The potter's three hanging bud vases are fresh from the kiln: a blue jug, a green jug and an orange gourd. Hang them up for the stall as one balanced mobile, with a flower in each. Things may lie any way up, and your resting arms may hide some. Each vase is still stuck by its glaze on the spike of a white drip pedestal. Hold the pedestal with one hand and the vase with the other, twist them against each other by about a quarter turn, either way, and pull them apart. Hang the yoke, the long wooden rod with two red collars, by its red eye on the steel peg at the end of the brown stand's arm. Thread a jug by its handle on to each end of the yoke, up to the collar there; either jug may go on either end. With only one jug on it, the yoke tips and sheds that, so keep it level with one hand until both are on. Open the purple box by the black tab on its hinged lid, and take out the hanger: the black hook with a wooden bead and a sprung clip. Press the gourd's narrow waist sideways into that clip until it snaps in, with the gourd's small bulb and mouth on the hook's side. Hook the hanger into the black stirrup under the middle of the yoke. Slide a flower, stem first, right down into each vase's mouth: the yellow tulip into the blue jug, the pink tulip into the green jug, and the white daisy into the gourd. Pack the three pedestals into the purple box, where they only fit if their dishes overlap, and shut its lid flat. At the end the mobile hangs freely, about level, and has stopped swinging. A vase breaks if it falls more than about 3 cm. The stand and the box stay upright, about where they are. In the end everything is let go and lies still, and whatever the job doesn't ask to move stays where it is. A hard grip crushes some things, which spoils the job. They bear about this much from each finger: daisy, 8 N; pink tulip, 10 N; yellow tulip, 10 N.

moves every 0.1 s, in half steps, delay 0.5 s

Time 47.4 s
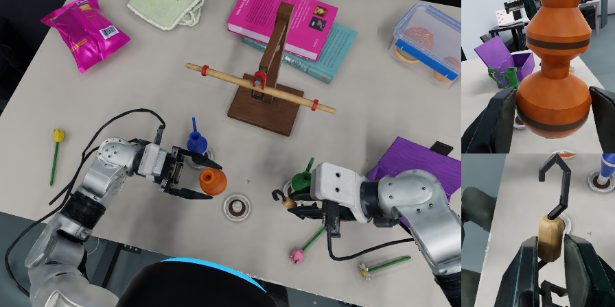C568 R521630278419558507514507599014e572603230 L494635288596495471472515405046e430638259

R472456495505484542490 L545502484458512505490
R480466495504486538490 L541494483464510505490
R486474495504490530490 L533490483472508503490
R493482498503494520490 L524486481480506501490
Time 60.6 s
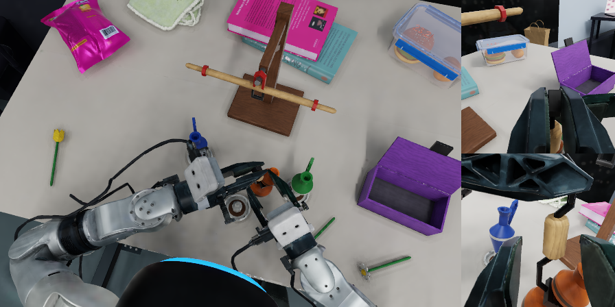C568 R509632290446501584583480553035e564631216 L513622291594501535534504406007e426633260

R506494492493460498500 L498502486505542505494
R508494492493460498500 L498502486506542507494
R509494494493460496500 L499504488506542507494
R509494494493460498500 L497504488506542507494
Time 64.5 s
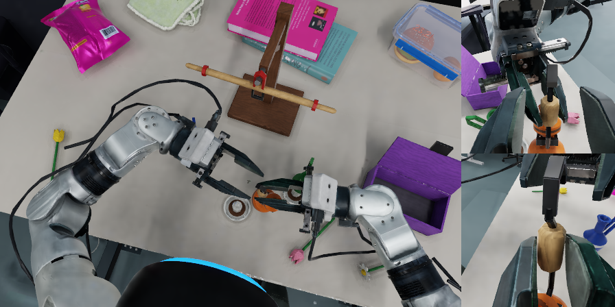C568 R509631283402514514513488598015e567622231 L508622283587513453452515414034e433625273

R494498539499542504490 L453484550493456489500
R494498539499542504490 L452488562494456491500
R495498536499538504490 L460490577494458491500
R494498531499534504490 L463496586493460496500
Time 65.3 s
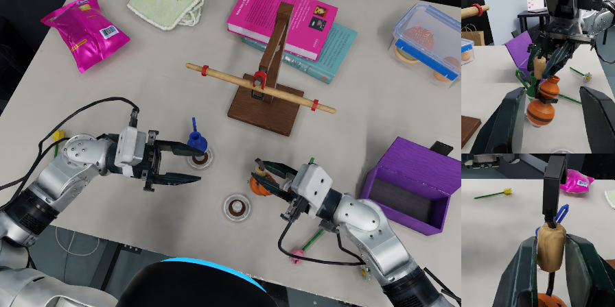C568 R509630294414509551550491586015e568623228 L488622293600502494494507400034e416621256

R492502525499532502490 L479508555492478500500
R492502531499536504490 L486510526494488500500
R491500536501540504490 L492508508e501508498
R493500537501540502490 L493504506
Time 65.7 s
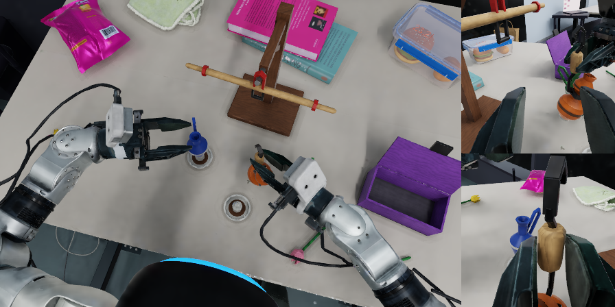C568 R509629299426507567566493575015e566625228 L483621306599500513513504401034e417621257

R493500535500540500490 L495502503
R495498535500542500490e451538534 L495502503
R496498530500538500490e447536533 L497502503
R499496527502534499490
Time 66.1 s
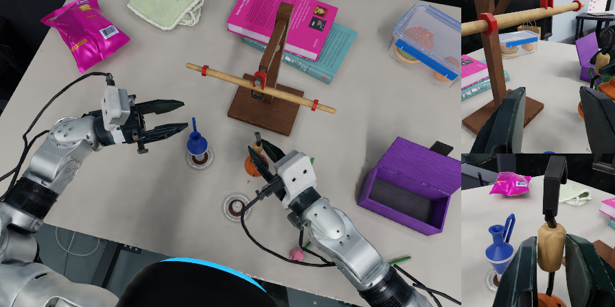C568 R508630305442506581581497558015e563629231 L481622314597500524524501403034e418622259

R503496526501530498490
R498496515503518497490
R494498510501512498490
R492496510504512499490
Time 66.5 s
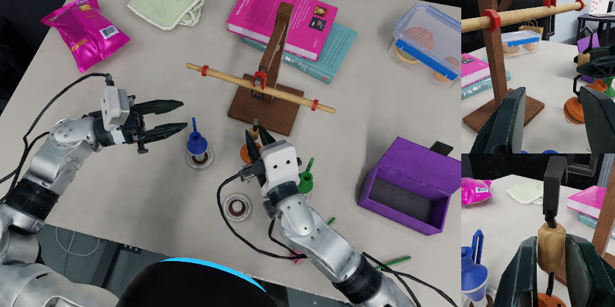C568 R508630312464506593593500536015e556635236 L481622314597500525525500403034e419623259

R489494513502516499490
R491494515504516499490
R491494513503514497490
R491496506503508497490
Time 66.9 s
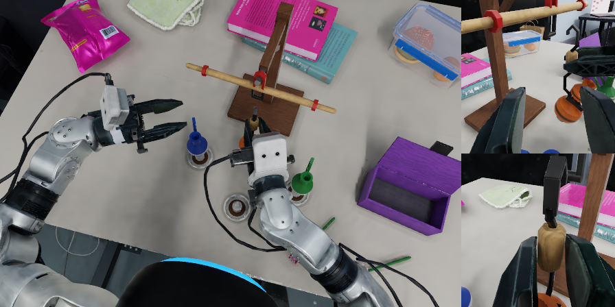C568 R509630316481507598598501519015e549639240 L480622315597500525525500403034e419623259

R487492499
R489492497
R484492496503496497490
R484490496503496497490
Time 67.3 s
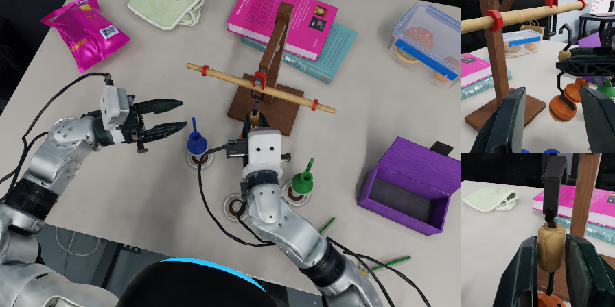C568 R509630318491507599600502509015e546639243 L480622315597500525525500403034e419623259

R484490496504496499490
R489492497
R493494498
R496496499
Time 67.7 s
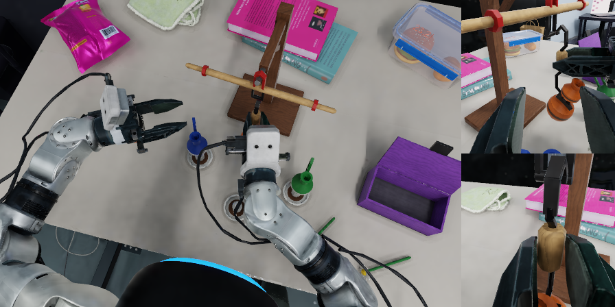C568 R510630319495507600600502505015e544640244 L480622315597500525525500403034e419623259

hold
hold
hold
hold
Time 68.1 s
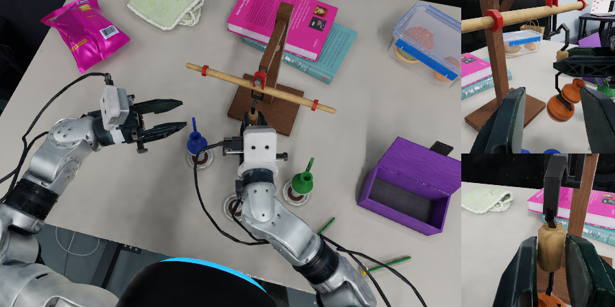C568 R508630319494506600600501506015e544640244 L480622315597500525525500403034e419623259

R501498504503498497490
R502496508509496496490
R505496513509496494490
R510498516507498494490
R511500520505498497490
R512502522
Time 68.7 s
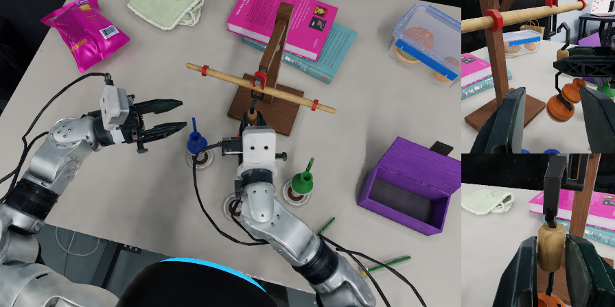C568 R508629319493505600600501506015e544640244 L480622315597500525525500403034e419623259

R514502521
R515502519
R512502515
R511500512
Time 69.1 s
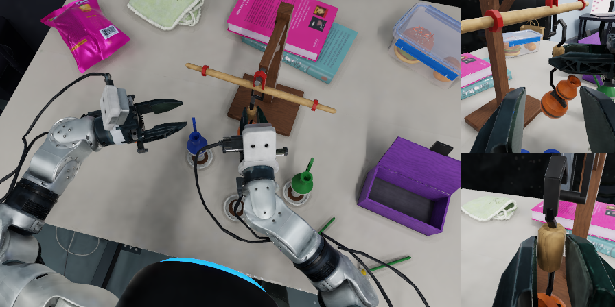C568 R508628321491501600600499509015e544639244 L480622315597500525525500403034e419623259

R508506508
R507510504
R507514502
R503518497
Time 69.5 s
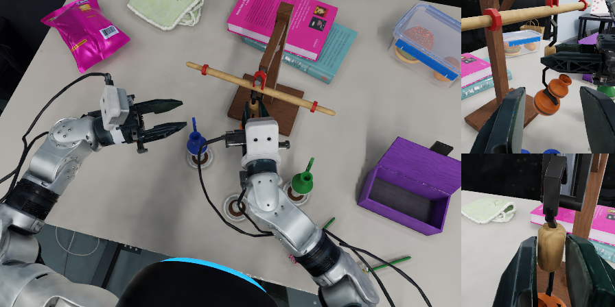C568 R509628324490500599599498510015e544638245 L480622315597500525525500403034e419623259

R501520496
R500516494
R501512498
R504508499
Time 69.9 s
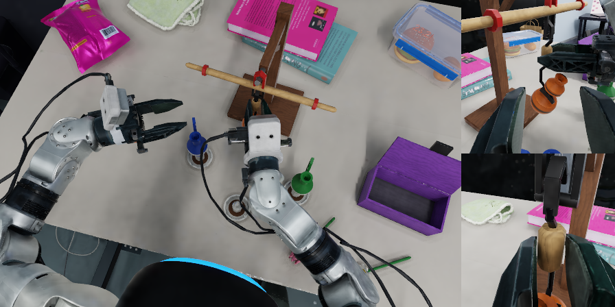C568 R510629325490499600600498510015e544638245 L480622315597500525525500403034e419623259

R504506499
R502506499
R504506499
R504506499
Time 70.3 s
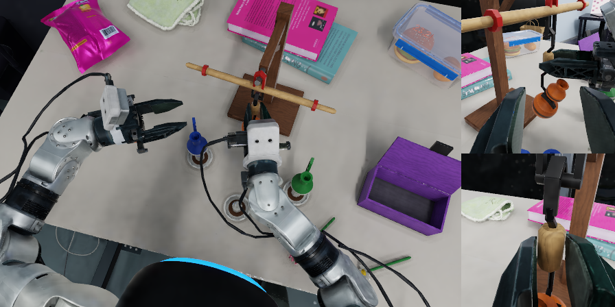C568 R510631324490499600600498510015e544639244 L480622315597500525525500403034e419623259

R504506499
R502506499
R502506499
R502504499
R500504500
R500504500
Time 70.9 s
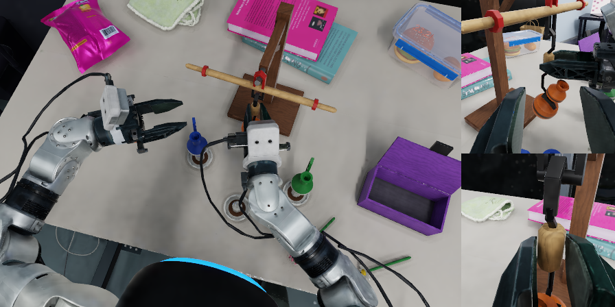C568 R510631324490499600600498510015e544639244 L480622315597500525525500403034e419623259

R502504499
R502504499
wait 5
R500502500499500498514
hold
R500498500500500500522
R499486502505500503512
R501484473505498503506
R504482443
R500482428501494498500
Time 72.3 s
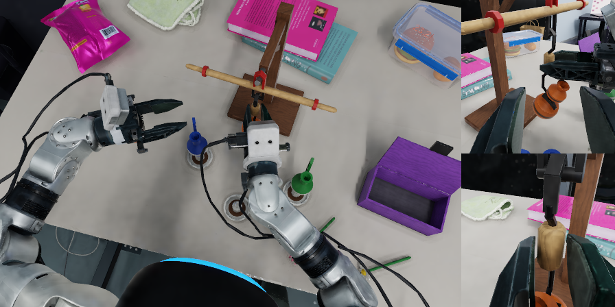C568 R510632324491500600600497509022e544640244 L480622315597500525525500403034e419623259

R494484431499490496500
R492494446494482491500
R491504457489476488500
R488514470485470483500
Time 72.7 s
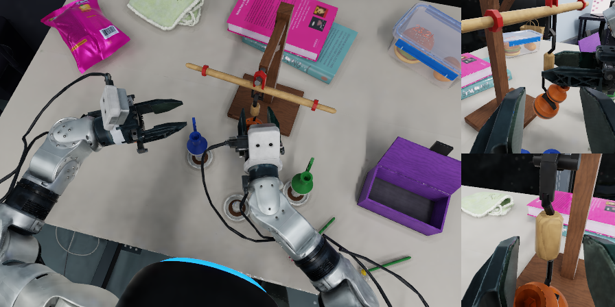C568 R511633321491500600600498509039e545640242 L480622315597500525525500403034e419623259

R489518474483468482500
R490520478481468482500
R489516480481470482500
R489516480478470481500
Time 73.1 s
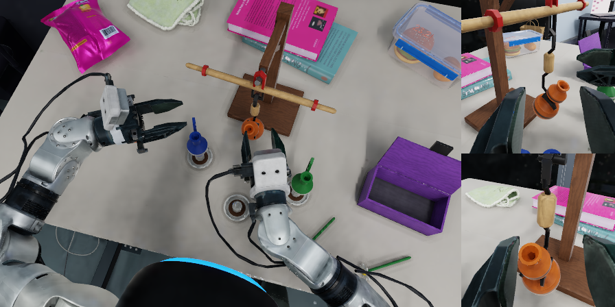C568 R511632310484504599599494516039e552639236 L480622315597500525525500403034e419623259

R492518479478470479500
R494522477478472479500
R494522477476472479500e513472511
R494522479476474479500
